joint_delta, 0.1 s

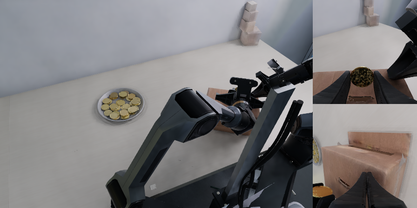R joints -40 76 -26 54 54 -38, 226 -278 117, 41 51 -76, -38 -66 -65, 0. L joints -83 122 -74 -71 -44 46, 228 -199 154, 76 -56 -32, -59 -81 0, 32. Camera -261 315 759, 64 -25 -72, -36 -93 0

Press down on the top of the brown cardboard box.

R506500505490491510500 L487525470443470535489
